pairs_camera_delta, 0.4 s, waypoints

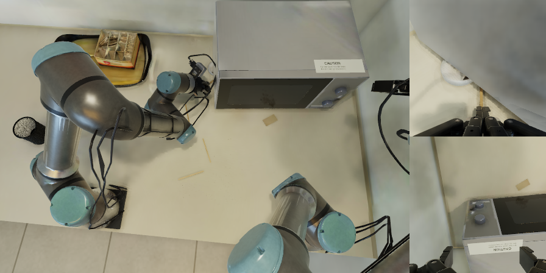R 495 -127 661, 3 -19 98, -100 -9 1, 88. L 8 -234 1115, 45 -16 88, 67 71 -21, 3. Camera 1012, 1 -30 -95

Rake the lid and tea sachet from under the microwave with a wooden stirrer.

L: position x=-29 y=-25 z=+8 rotation rx=+0.0 ry=-0.8 rz=-3.1 grip=-3
